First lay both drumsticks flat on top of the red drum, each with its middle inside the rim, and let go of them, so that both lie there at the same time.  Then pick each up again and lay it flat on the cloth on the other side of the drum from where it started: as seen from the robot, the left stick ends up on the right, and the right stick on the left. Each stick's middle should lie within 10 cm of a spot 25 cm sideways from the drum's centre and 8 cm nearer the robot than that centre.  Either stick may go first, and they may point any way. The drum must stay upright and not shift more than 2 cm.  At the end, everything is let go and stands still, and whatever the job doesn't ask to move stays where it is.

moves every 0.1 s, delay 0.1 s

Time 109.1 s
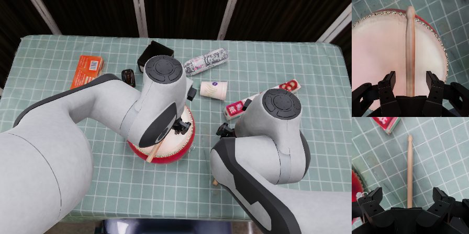C570 R551683293500600500588500452085e559550199 L497680307499600499588500453053e444554223

R502501495 L498497499
R501503495 L498497499
R501503495 L499497499
R501503495 L499498500
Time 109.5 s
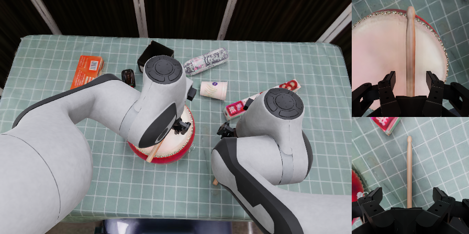C570 R551682293500600501587500451085e559550198 L497680307499600500588501453053e444553222

R501503496
R501502497
R501502498
R500501498
R500501498 L500501500499500500460
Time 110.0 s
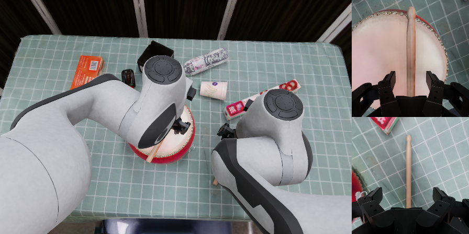C570 R551683292500600500587500451085e559550198 L496679307499600500588501453053e444553222

R500501498 L500501500499500500460
R500501498 L500500500499500500460
R500501498 L500500499499500500464
R500501498 L501500499499500500479
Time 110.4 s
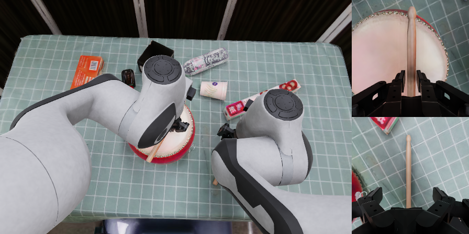C570 R551683292500600500587500451085e559550198 L496679307499600500588501453018e444553222

L501500499499500500485
L501491499499500500485
L501482499499500500485
L495472498
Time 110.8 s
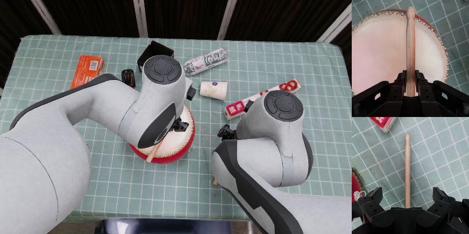C570 R551683291500600500587500451085e559550197 L496679307499600501588501453015e444553221

L490464497
L470469494
L452478491
L426489486498503498490
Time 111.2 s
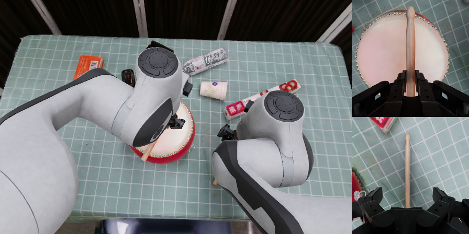C570 R551683291500600500587500451085e559550197 L491671307497600501589503455015e442552214

L407497480498503498490
L397499476498503497490
L395498474499502497490
L401498475500503497490
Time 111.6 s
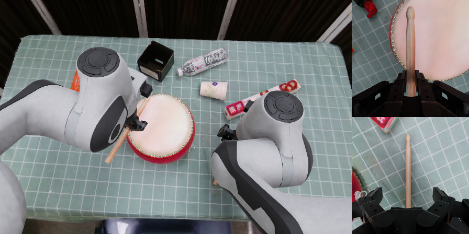C570 R551683291500600501587500451085e559550197 L463670304497600500589503454015e438550204

L407499477501503497490
L424513481501503497490
L438526486501504498490
L461551492500504499490
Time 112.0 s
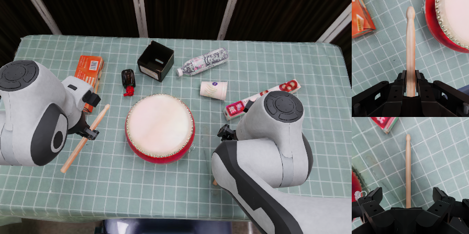C570 R551683291500600501587500451085e559550197 L435671297499600500589501455015e434550195

L479570496500504500490
L493580501499504500490
L499585503497504500490
L500578506496504500490
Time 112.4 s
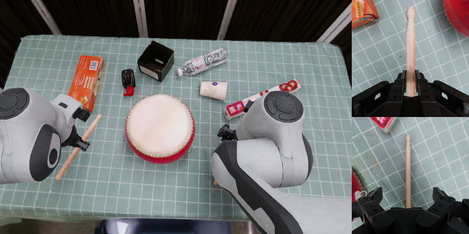C570 R551683291500600501587500451085e559550197 L427687294499600503589502454015e433550203

L500569508497503500490
L499554509497503499490
L499542510
L498527512
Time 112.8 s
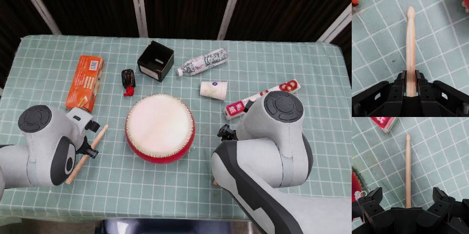C570 R551683291500600501587500451085e559550197 L428706292499600501588501453015e431553223

L498517512
L498510511
L497506510
L497505510
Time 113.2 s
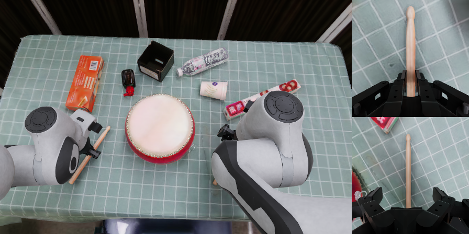C570 R551683291500600501587500451085e559550197 L428710293500600500588500453015e431555229

L497505509
L498506509
L498506508
L498506508
L498506508
L498506508
L498506508
L498506508
L498506506
L499504503
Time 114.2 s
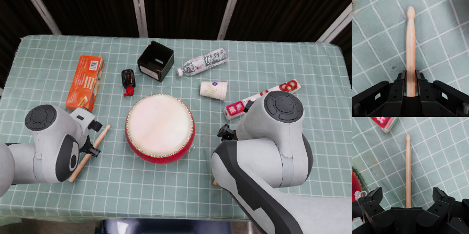C570 R551683291500600501587500451085e559550197 L427711295500600500588500452015e431555231

L500503502
hold
hold
hold
